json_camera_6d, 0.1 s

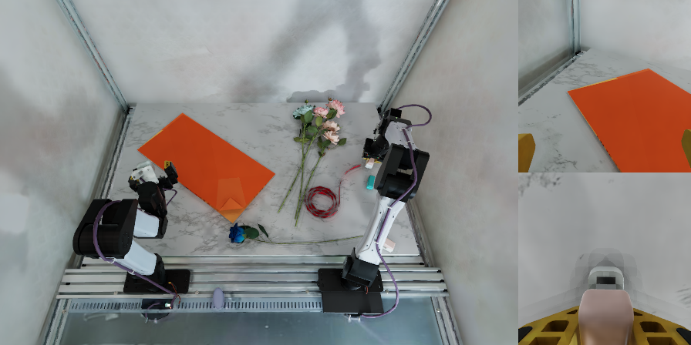R 445 -55 1126, 3 38 93, 95 29 -15, 22. L -370 -12 984, -31 -73 61, 94 -35 7, 93. Camera 967, 1 -51 -86
{"right": {"position": [0.445, -0.055, 1.126], "rotation": [0.320, -0.881, 0.349, 0.947, 0.285, -0.149], "gripper": 0.022}, "left": {"position": [-0.370, -0.012, 0.984], "rotation": [-0.163, -0.593, -0.789, 0.936, -0.345, 0.066], "gripper": 0.093}}

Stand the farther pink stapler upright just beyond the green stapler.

{"right": {"position": [0.446, -0.054, 1.126], "rotation": [0.322, -0.879, 0.352, 0.946, 0.284, -0.158], "gripper": 0.000}, "left": {"position": [-0.370, -0.013, 0.984], "rotation": [-0.163, -0.592, -0.789, 0.936, -0.345, 0.066], "gripper": 0.093}}
